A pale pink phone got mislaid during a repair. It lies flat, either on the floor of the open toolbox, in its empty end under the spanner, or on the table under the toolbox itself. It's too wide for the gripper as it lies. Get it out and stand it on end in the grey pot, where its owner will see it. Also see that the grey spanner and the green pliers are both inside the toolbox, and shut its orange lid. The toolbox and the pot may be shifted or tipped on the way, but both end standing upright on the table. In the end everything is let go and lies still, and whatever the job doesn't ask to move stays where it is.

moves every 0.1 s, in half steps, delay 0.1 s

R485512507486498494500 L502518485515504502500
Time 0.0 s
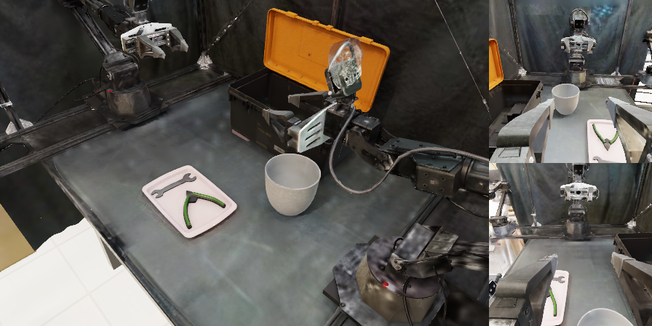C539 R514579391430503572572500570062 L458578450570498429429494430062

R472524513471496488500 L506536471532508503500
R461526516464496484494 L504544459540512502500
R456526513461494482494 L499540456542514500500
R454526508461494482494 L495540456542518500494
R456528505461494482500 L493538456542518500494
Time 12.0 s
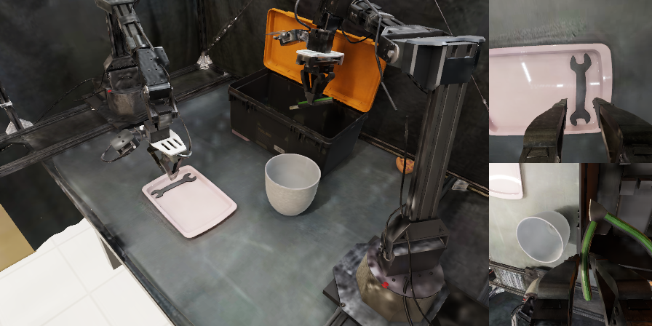C539 R539602429483596479566527570009 L452644409494600495436500577030

R522582510 L495546504
R519586507 L495538506
R516588506 L495530504
R509584502 L495526506
R505578496 L495522506
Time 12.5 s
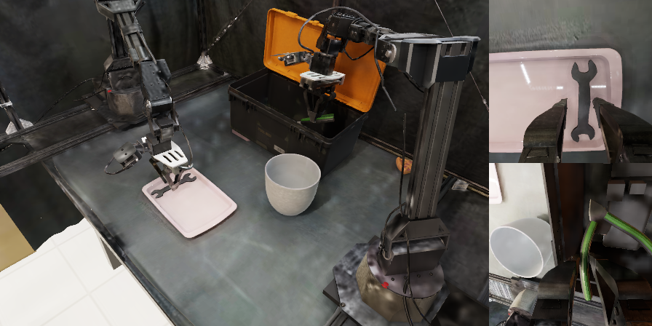C539 R542618432483596480567527569009 L451651409494600495437500577030

R505562494 L495518506
R502552493 L495514506
R502546493 L496514507
R502544493 L495512506
R502536493 L495512506
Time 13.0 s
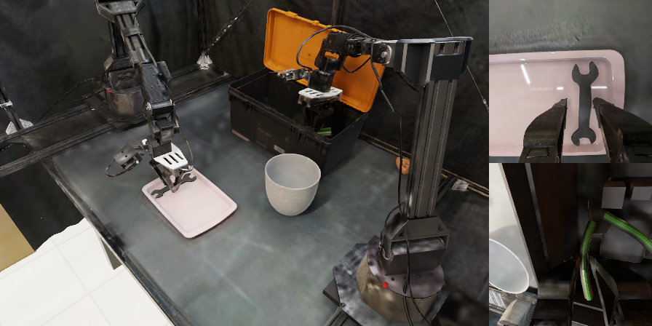C539 R542627432483596480567527569009 L451651408494600495437500577030

R502532493 L495512506
R502530491 L496514507
R502530491 L496512507
R502530491 L496512507
R502526491 L496512507
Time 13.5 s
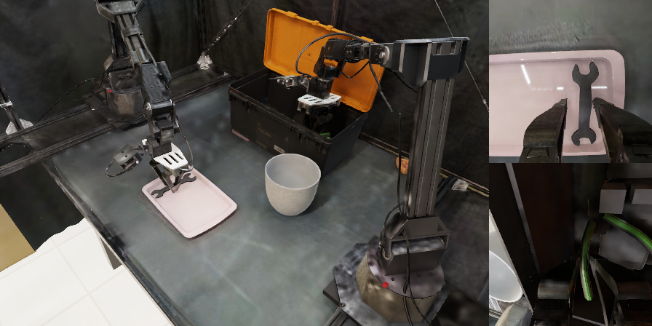C539 R543631432483596480567526569009 L451651408494600495437500577030

R503522491 L496512507
R502516491 L494514508
R502512491498500499518 L496512507502500501470
R501512489498500499518 L496512507502500501470
R502512491498500499514 L495510510502500501483
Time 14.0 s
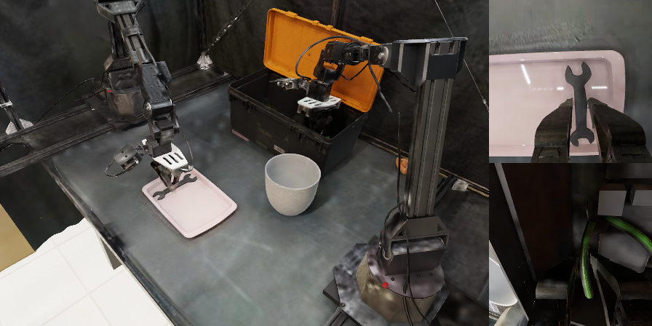C539 R543633432483596480567526569024 L451651408494600494437500577016

R500508494 L495508510502500501484
R499506496 L495508510502500499484
R501504496 L497508509502500499484
L497508509
L496508507
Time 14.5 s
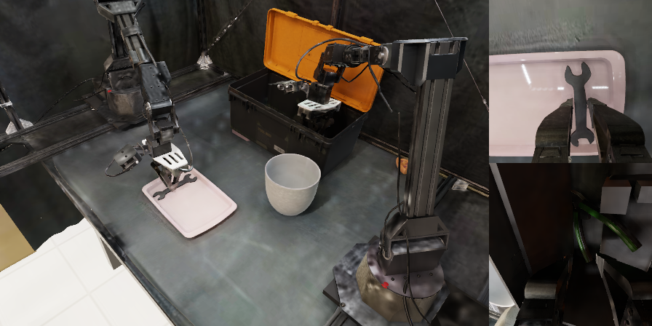C539 R543634431483596479567527569025 L451651408494600494437501577016

L496508507
L496508507
L496508507
L496508507
L496508507
L497508509
L497508509
L496506507
L497508509
L497508509
L497508509
L497508509
R499456502 L497482509
R501412502 L497454509
R499376504 L514422519504502501490
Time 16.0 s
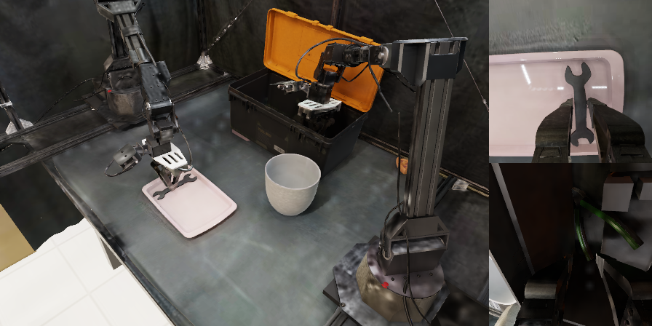C539 R543630431484596476567528568025 L450651410493600497437498578016

R500362506 L535394519502504499490
R499394496513500502500 L551396524501506498490
R498428488520502504500 L562408533501504498490
R497450482525502505500 L564420537503504497490
R498468486518502505500 L548436527
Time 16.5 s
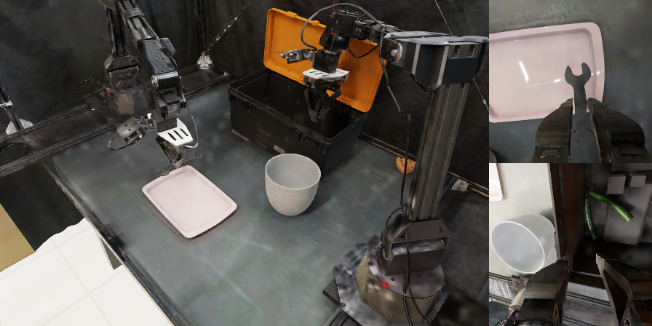C539 R543611429483597485568523570025 L458634416492600502442494581016

R497480482519502507507 L544438528501502498490
R497490478523502508507 L547430532501504498490
R497490476528502508500 L554422540501504498490
R497490484521502506500 L545436532
R497494484521502506500 L544438535499500498490
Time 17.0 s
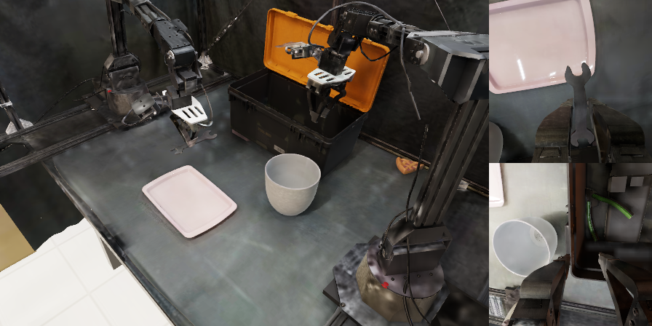C539 R543609425478598500568515572031 L466623422492599506445490583016

R497496478523502506500 L546432540501502498490
R499494475525502507500 L551426549
R497496484519500507500 L543438539499500498490
R497496484519502507506 L542442542499500498490
R499498482523504506506 L546440547502502499490
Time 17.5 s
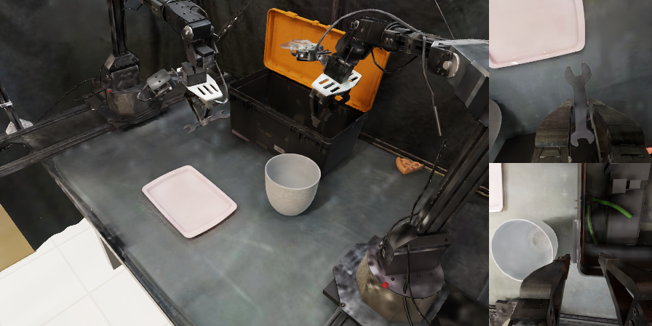C539 R543609420475596513568508573033 L473614429491599509448488584016

R499496477525504507500 L552434555
R497498484518502505500 L541446546502498499490
R498500492509500503500 L544452547502500499490
R498502499 L547454553502502501490
L556456562503500503490
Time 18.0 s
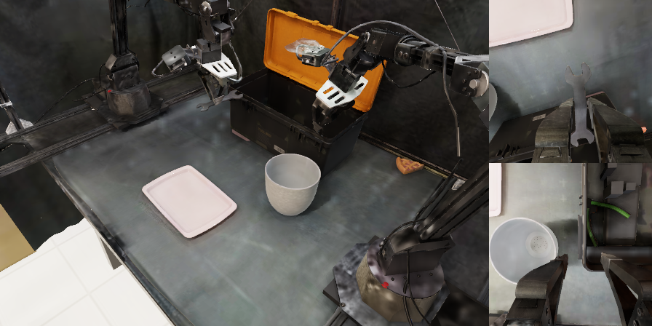C539 R543608417473593526569500572037 L482604439490599511451485586016

L545468553
L545476553503500503490
L551482558503502503490
L558482566504502505490
L548484556
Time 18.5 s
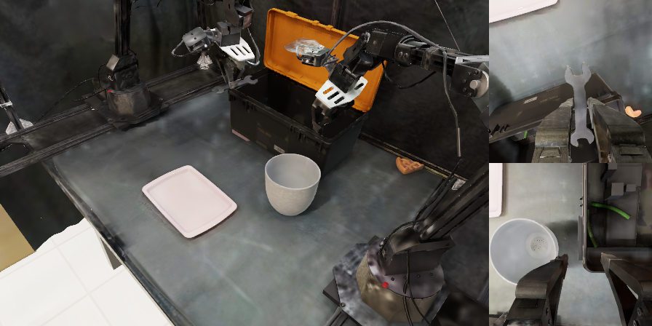C539 R542608417472592526569500572037 L492599451487598514454482587016

L547490557503500503490
L550496560504502505490
L553500563504502505490
L545498559503498503490
L537502552501498504490
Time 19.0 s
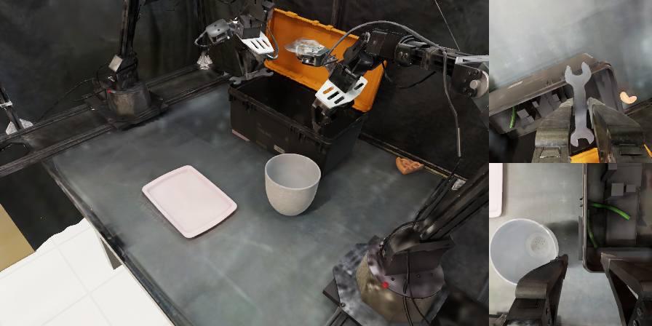C539 R542608417472592526569500572037 L502600462483597516457478587016

L530504543501500504490
L527504542501500504490
L524500539
L520500532501500502490
L517498528
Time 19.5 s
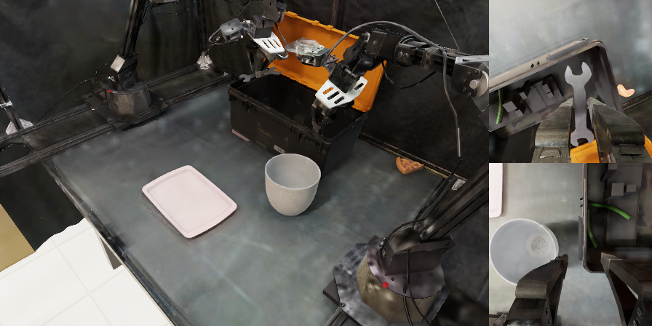C539 R542608417472592526569501572037 L507602469481597517459476588016

L514496525
L513496523
L512496526501498502490
L512496526
L511496522
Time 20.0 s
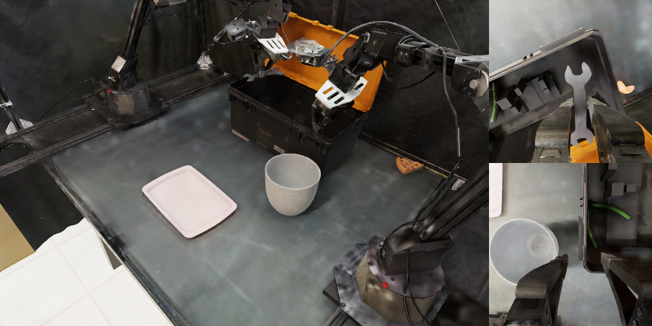C539 R542608417472592526569501572037 L510603471479596517460476588016

L507494517
L504492513
L502490512
L502490512
L503492510
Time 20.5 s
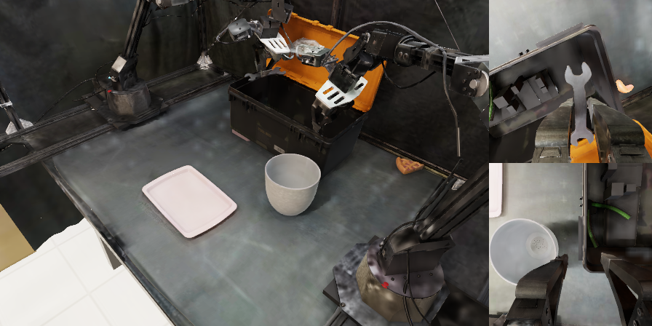C539 R543608417472592526569501572037 L510604473479596517459475588016

L502492506
L499494504
hold
hold
L498528501500504506490
L496558499500508515490
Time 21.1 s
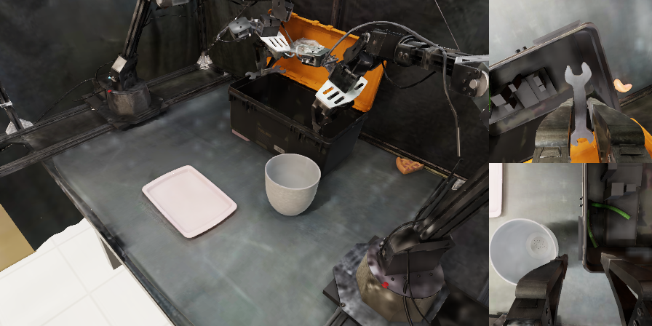C539 R542608417472592526569501572037 L511603473479596517460475588016

L496566499499508517490
L494578500500508521490
L494586500500508521490
L494578500499508519490
L490580503500508521490
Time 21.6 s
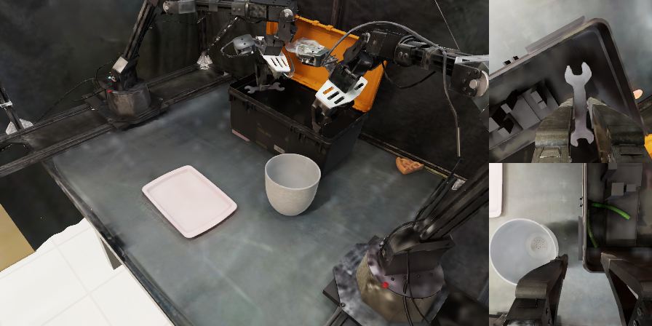C539 R542608417472592526569501572037 L510618473469593519469471591016

L487584504501510523490
L489570503500506521490
L485570505499506519490
L481574508499506519490
L480570508500506515490
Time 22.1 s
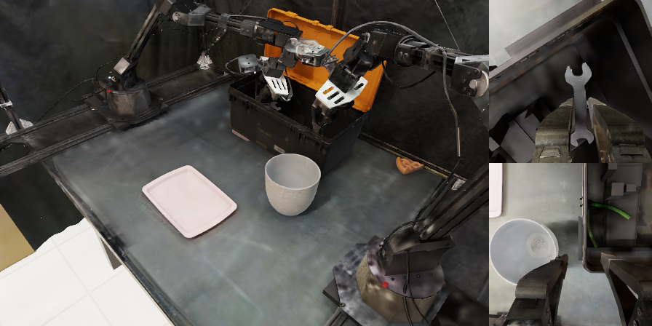C539 R542608417472592526569501572037 L508632475458588520479469593016

L479560506501502510490
L485538505
L490522501
L492514500501500504514
L494512500501500504512
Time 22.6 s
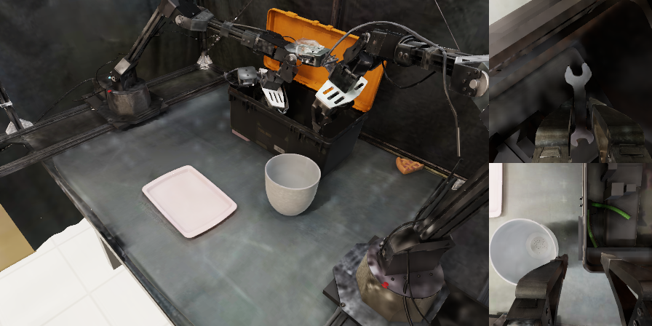C539 R542608417472592526569501572037 L506638475456587521481468593017

L494510500501500504509
L494510500
L494508500
L494506500
L509462495501494489500
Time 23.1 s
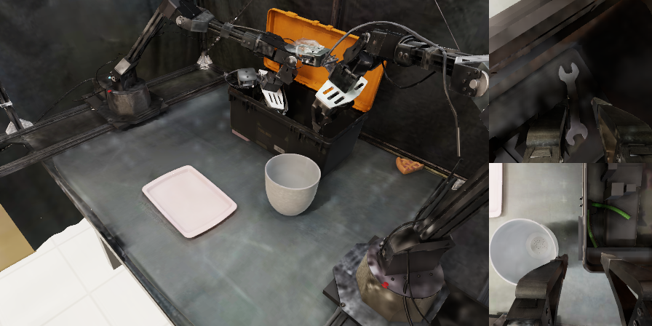C539 R542608417472592526569501572037 L506639476454586521481467593026

L522418489503488476500
L525396492502482464500
L522392496502480458500
L513404496501482456500
L508414500504482457500
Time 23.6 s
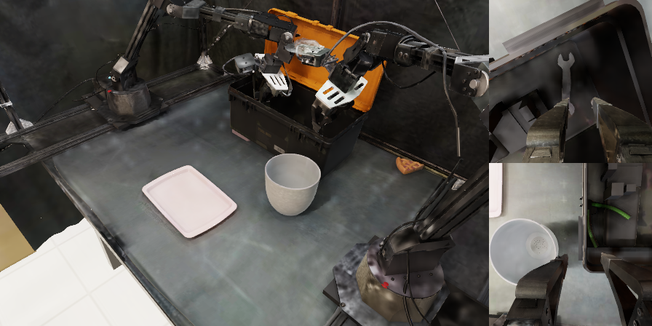C539 R542608417472592526569501572037 L509626476468593519464470588026

L504418499504482457500
L506418498504482457500
L500426506504482457500
L491436513504482459500
L481454520503484461507
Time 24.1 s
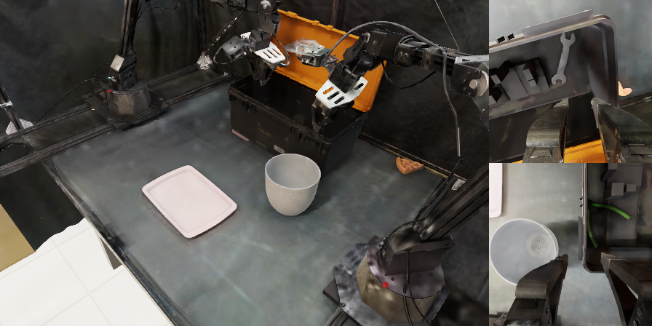C539 R542608417472592526569501572037 L509610478496598520441481578026

L476468524502486466507
L475480522501490470500
L485486513501494481500
L488490508502496485505
L490490507502496485505
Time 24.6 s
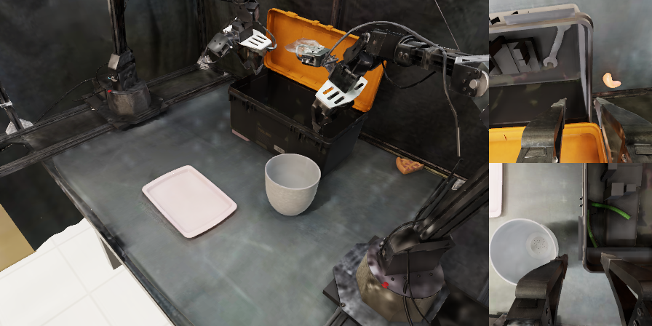C539 R542608417472592526569501572037 L504606483511597522432491573035

L490490507502496485500
L492488507500496485500
L491490505500496487500
L492490507500496487500
L493492504500496487500
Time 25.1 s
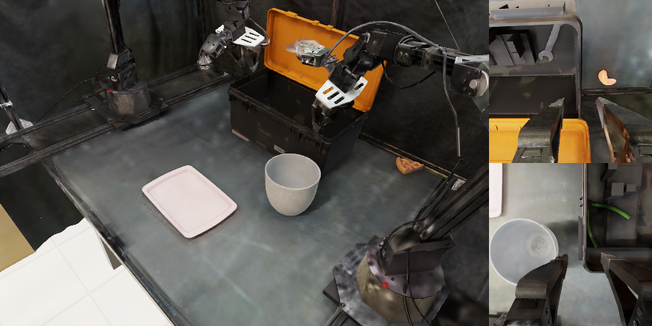C539 R542608417472592526569501572037 L501605486517596524428496570037

L496492501501498489500
L501494496500500494500
L503496495
L503496495
L503494495
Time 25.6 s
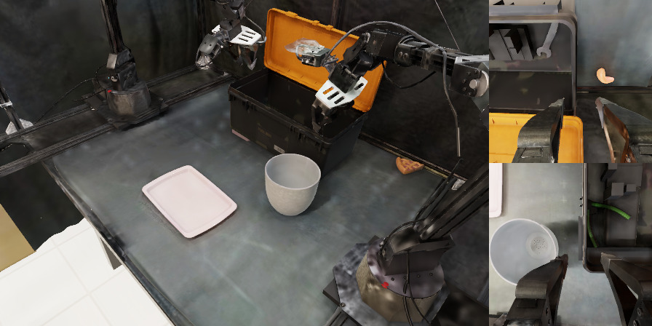C539 R542608417472592526569501572037 L501605487520595525427498568037

L505494494
L503496495
L503498495
hold
hold
hold
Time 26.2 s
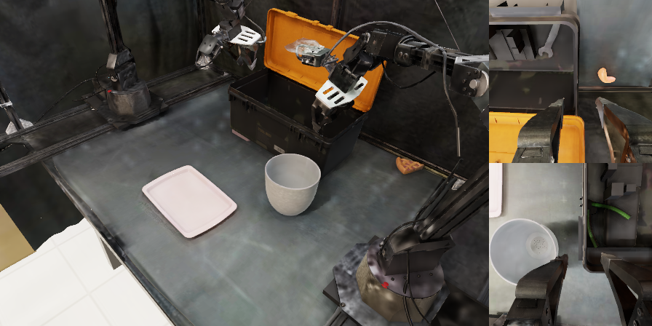C539 R542608417472592526569501572037 L501604486521595524427498569037

hold
R498520501500500500496 L505518503500500500495
R499542502 L507540504500500500495
R500562500498500501492 L506558506500500500492
R500568500498500501494 L505568511501500502494
R499546498 L502550512
R501526496 L500530513
